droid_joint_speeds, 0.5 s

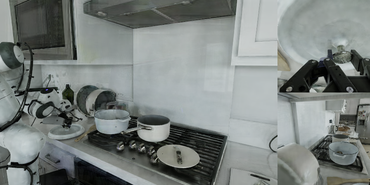R joints 30 -18 41 -162 42 179 -22, 244 413 47, 33 41 -85, -78 62 0, 36. Camera 72 -816 489, 53 83 -17, 84 -54 0

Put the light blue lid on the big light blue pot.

[-0.03, -0.17, -0.03, 0.04, -0.05, -0.23, 0.04, 1.00]
